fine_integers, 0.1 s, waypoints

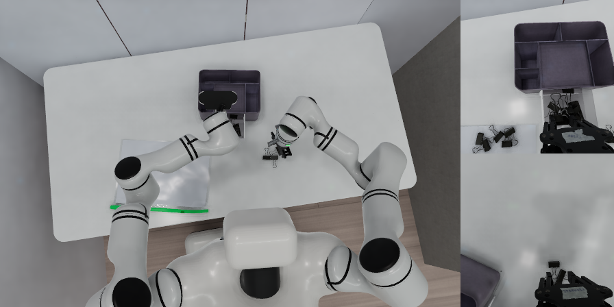R 316 -153 63, -1 0 -100, -94 -33 1, 33. L 379 12 87, 20 -3 -98, -14 -99 0, 31. Camera 119 28 1183, 17 -2 -98, -13 -99 0
31561,-15254,6276,25553,-18118,-112,3282,37895,1191,8738,30990,-2175,3179,3148

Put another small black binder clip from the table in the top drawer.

31877,-16059,4428,25640,-18144,31,3162,37903,1290,11170,31078,-2053,3184,3098
